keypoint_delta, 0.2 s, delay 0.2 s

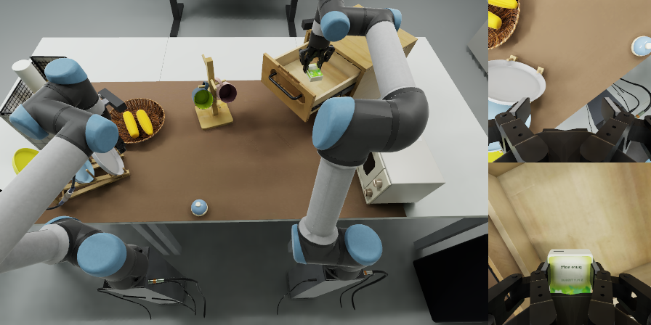R 279 700 870, 0 100 -1, 97 1 23, 42. L -414 713 505, 0 100 0, 78 0 -63, 85. Camera 1022, 1 85 52, 100 -1 0

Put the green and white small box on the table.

R502467502539500511461500492 L500500500
